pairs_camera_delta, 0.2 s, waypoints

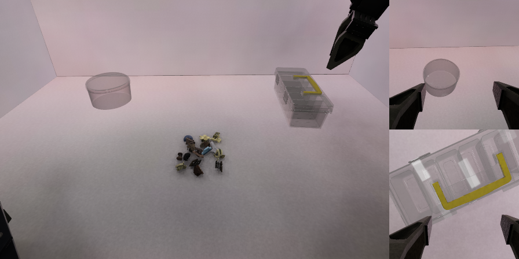R 332 -175 534, -20 65 74, 48 -59 65, 69. L -254 -217 304, 13 -19 97, 99 -3 -14, 69. Camera 337, -1 -81 -59

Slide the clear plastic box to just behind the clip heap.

R: position x=+5 y=-10 z=+25 rotation rx=-1.4 ry=-2.5 rz=-6.7 | L: position x=+0 y=+0 z=+0
